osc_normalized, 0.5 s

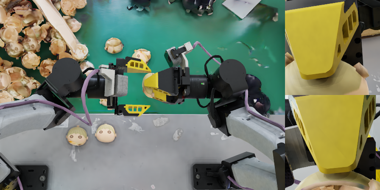R 203 -63 198, 0 100 0, 4 0 -100, 51. L 199 -57 194, -4 -100 0, -99 3 -15, 79. Camera -7 -8 849, 28 -6 -96, -1 -100 6

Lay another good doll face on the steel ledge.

[0.001, -0.001, -0.004, -0.003, 0.009, -0.001, 0.16, 0.005, -0.022, -0.005, 0.002, -0.007, 0.011, -0.70]
